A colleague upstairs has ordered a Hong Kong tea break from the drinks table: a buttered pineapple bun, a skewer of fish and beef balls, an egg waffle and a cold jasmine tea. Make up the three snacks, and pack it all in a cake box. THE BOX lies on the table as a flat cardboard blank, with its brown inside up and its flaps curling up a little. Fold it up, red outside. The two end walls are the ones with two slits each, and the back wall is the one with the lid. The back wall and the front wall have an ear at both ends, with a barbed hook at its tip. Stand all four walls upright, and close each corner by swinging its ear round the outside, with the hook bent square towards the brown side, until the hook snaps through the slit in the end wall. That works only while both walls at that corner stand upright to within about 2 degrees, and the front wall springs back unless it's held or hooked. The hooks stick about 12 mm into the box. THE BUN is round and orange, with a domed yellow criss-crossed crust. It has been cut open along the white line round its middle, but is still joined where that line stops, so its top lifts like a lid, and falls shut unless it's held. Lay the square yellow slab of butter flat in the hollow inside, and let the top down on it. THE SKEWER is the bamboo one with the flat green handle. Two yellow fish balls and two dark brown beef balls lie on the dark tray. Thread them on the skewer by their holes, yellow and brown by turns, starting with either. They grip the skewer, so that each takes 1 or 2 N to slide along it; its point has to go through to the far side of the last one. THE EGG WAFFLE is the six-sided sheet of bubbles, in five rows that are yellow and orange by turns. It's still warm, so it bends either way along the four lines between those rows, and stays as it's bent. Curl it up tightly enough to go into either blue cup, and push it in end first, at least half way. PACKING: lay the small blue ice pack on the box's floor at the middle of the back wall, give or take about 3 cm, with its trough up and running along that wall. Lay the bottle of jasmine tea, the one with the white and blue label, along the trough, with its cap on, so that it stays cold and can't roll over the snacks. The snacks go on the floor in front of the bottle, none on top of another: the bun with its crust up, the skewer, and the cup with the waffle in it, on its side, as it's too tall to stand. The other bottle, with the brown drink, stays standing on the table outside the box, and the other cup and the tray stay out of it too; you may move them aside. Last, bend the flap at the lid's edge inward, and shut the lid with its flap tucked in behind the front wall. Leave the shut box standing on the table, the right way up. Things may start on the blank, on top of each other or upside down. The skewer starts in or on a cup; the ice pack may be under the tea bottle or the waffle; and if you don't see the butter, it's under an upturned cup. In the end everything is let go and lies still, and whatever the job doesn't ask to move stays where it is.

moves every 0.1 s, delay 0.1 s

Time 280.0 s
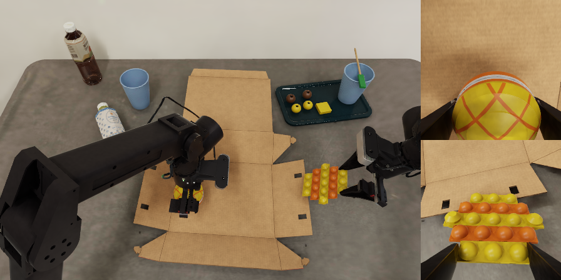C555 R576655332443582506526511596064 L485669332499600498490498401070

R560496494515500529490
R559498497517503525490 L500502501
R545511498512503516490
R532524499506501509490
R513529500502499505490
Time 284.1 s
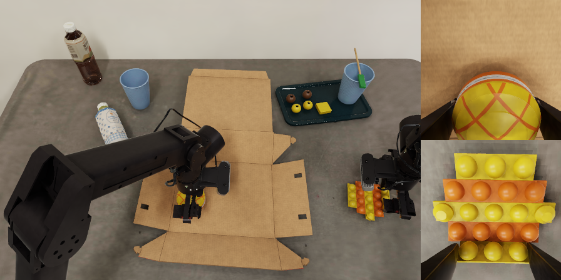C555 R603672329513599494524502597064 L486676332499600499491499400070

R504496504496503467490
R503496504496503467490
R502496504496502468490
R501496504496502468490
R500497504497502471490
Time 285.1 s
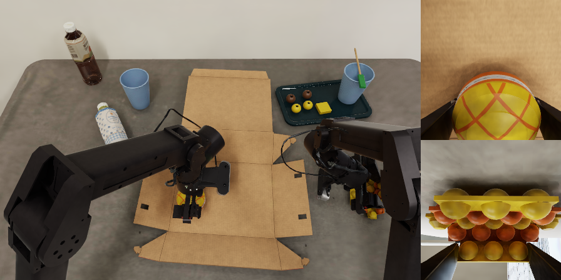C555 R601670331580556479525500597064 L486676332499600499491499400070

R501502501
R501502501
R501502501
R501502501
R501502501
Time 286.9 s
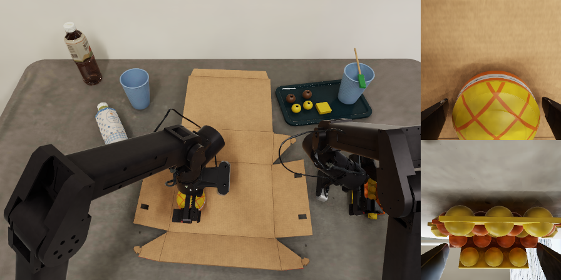C555 R601672331580555478527499596083 L486676332499600499491499400088

R496488502
R491479502
R492470506508505504500 L499490500
R495467509515510509500 L499480500
R494477524523517515500 L500482501
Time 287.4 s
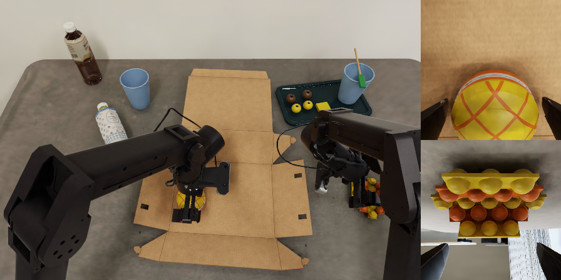C555 R598663333579558480529494596083 L485675331499600498491498400088

R491491537527520518500 L501490502
R489502542529521521492 L500497501
R489506541530520522492 L500498501
R489508542531519523489 L501498502
R488507544532519524493 L501498502
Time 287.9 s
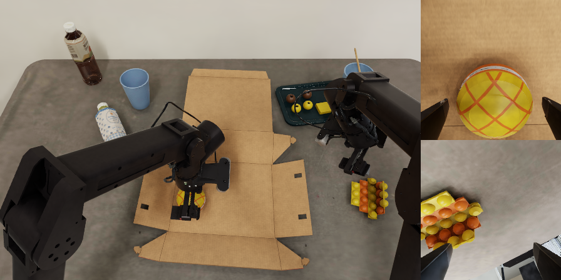C555 R596658349554583490560470574075 L485672331499600498491498400088

R488505546533518525491 L500498501
R488504548534517526494
R488504550534515527491
R487503552535513528494
R486501557536511528490
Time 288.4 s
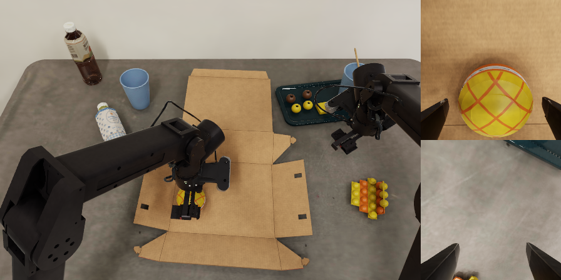C555 R592661366522595523587470539061 L486672332499600499491499400088

R486499560536509528493
R486499564535505527495
R486501565533503526500
R488504555526501520500
R490505544520500515500
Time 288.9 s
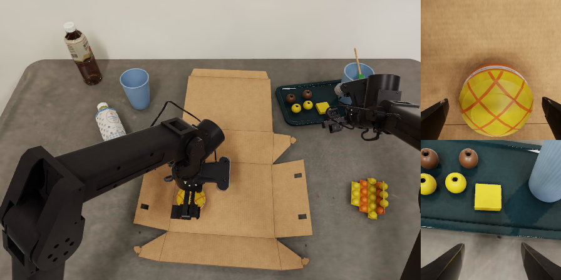C555 R587666389492577563598494519053 L485671332499600499491499400088

R495500527513499508500
R498494515508499504500
R500490509506499502500
R500492507505499501500
R500493507505500501500
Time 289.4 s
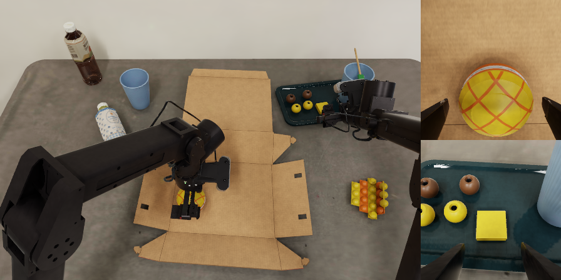C555 R585669396486569571598501519053 L485671332499600499491499400088

R500493506504500501500
R500496504
R500498502
R500498502
hold
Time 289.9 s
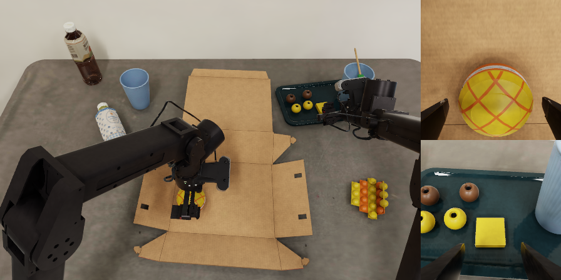C555 R586667398485566573598501519053 L485671332499600499491499400088

hold
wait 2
R498510510 L500502500
R496519520 L500504500500500501500
R494521519500499499500 L501504501500499501474
R495516514 L501503502500500501474
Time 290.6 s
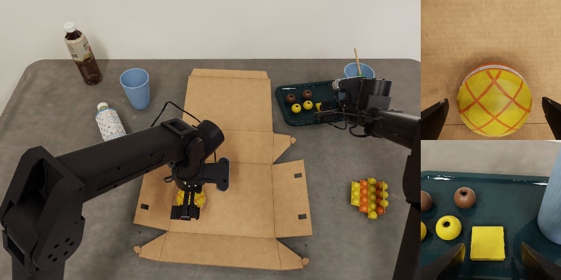C555 R585672403484566574598502519053 L485672331499600498491498400083

R498508512 L501502501500500501485
R500507510 L501501501501500500494
R499505505500501499471 L501501501501500500494
R499503501500501499471 L501501502501500500494
R500500500500501499483 L501501502501500500504
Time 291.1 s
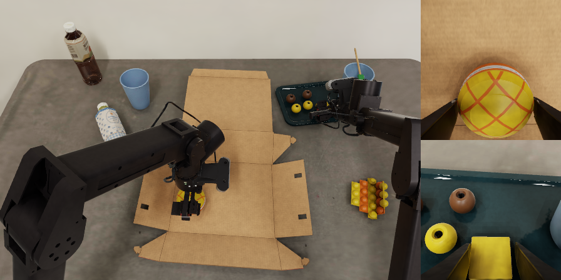C555 R584676407484566574598501520038 L485672331499600498491498400069

R500501500500501499489 L501501501
R500501500500500499489 L501501502
R500501500500500500489
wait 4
R501491494
R502482489
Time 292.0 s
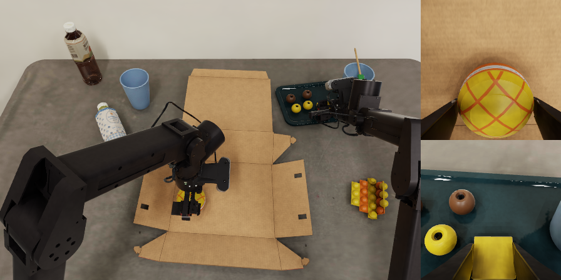C555 R584676407485566574598501519035 L485672331499600498491498400069

R505473480499497499490 L501497501500500496500
R507468474500495499490 L501494501499500491500
R501463465499490499490 L500492501499500485500
R493459459498485499490 L500490500498501481500
R471467456498481499490 L499490500499502479500
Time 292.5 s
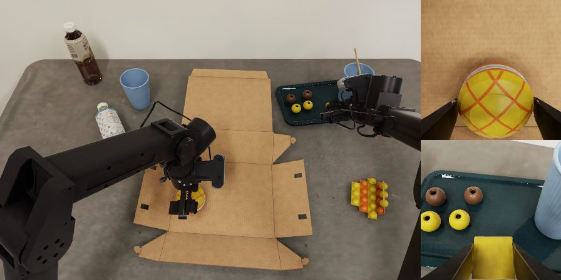C555 R585662395480567572597500526035 L485671332510599498493499400069

R454480455498479499490 L499489498498502479500
R441494453497476500490 L499489498498502479500
R439496453498474500490 L499489498498502479500
R443496454499474500490 L498489497498502479500
R443496454500474500490 L498489498499502479500
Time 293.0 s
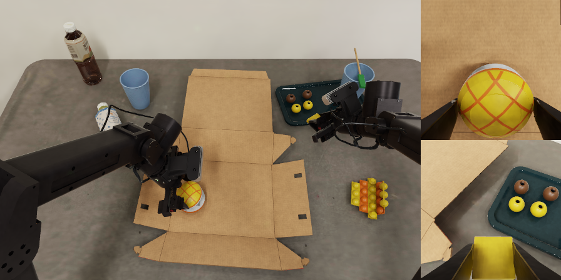C555 R566655377461569561584500554035 L484669332538593496493499400069

R442497453500473500490 L498489497499502479500
R442497452500473501490 L498489497499502479500
R443498452500473502490 L497490497499502479500
R444499451500474502490 L497491497499502479500
R444499451500475502490 L497492497499502481500
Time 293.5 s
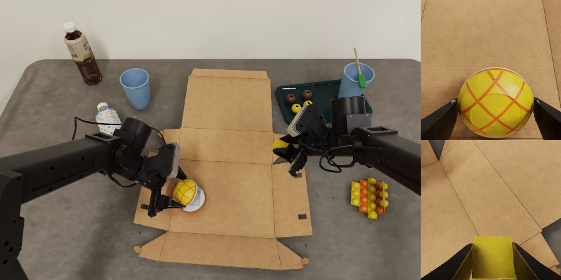C555 R537655354438569538553500585035 L482667333567574495493500400069

R444499451500476502490 L498493497499502482500
R445503452500478503490 L499494497499502486500
R446506453500480503490 L499494497499502489500
R453516467500484503490 L499495496499502494500
R459524480500487504490 L500496496499502496500
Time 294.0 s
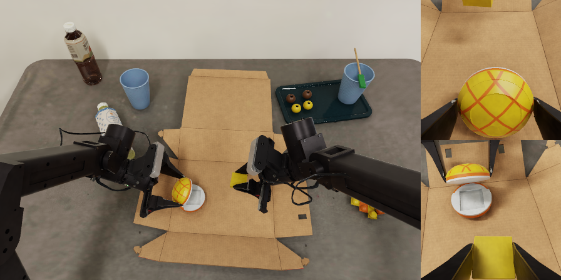C555 R513657334428568516523501597035 L481667333580560494492501400069

R468525492500491503490 L500496496
R471519497500493503490 L500496496
R482506500501496503490 L500496496
R492498500500498502490 L500496496
R498495500 L500496496
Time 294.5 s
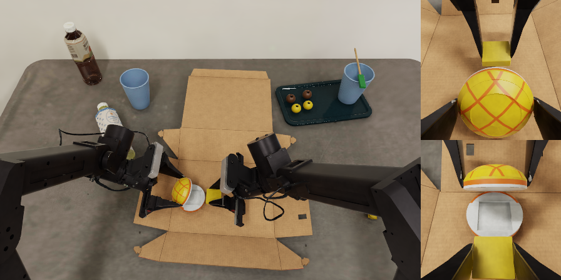C555 R499669330425566506508500600035 L481667333581558493491501400069

R499496498 L500497497
R499498497 L501497498
R500498497 L501497499
R500498498 L501498499
R500498499 L500499500
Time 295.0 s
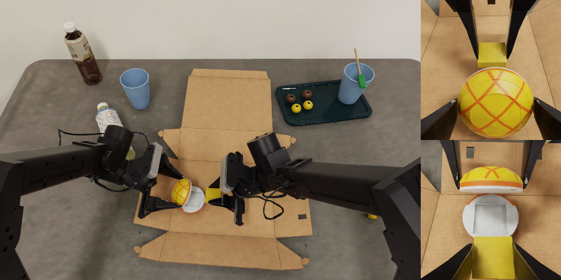C555 R498668330425566505508501600035 L481666332582557492491500400069

hold
hold
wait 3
R490501500
R481502500
R475502501
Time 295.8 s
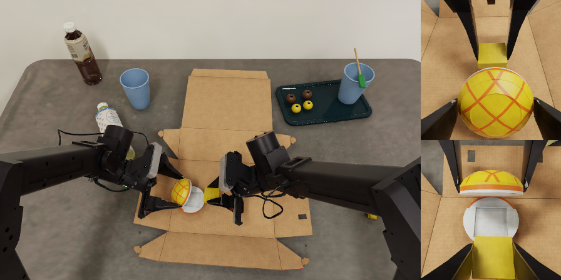C555 R496667330424565504507502600035 L481666332582557492491500400069

R475503503501501498490
R479505504
R482507503
R491506503
R497503503
